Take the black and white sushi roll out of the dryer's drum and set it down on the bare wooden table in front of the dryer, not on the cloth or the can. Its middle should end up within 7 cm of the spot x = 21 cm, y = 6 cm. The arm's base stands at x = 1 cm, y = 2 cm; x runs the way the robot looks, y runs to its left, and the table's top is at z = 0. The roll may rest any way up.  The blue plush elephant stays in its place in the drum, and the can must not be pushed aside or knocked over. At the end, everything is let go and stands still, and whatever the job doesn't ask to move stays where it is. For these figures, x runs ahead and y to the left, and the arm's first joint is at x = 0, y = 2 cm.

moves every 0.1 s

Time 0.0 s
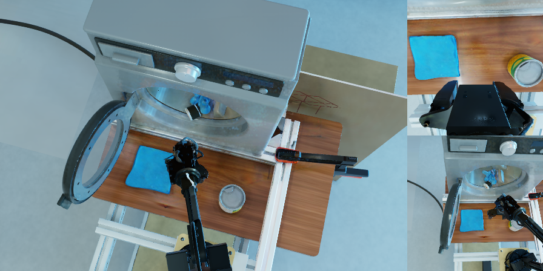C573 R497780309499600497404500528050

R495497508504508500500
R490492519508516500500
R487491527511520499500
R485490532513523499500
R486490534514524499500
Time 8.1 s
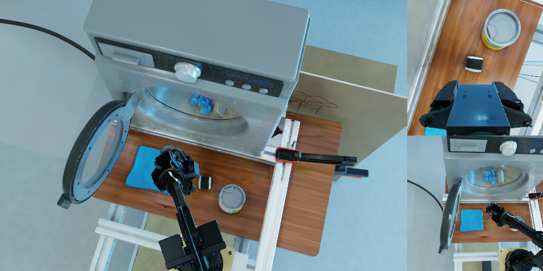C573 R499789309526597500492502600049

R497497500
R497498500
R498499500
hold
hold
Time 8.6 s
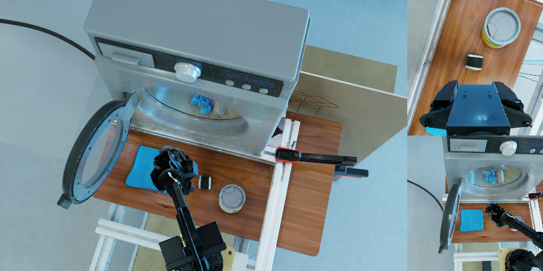C573 R498789309526597501492502600049

hold
hold
hold
hold
hold
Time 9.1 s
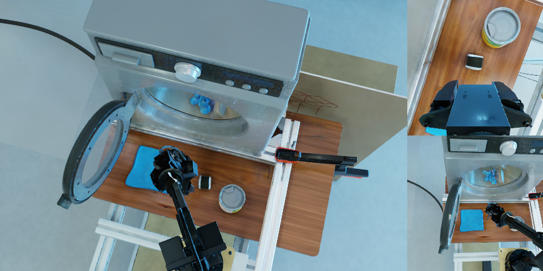C573 R498789309526597501492502600049

hold
hold
hold
hold
hold
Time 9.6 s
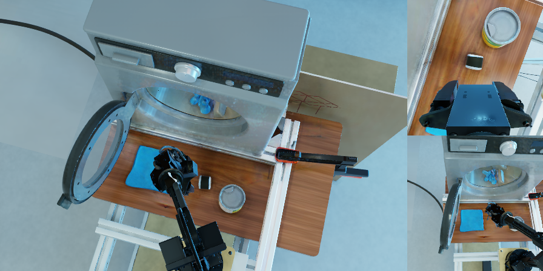C573 R498789309526597501492502600049

done
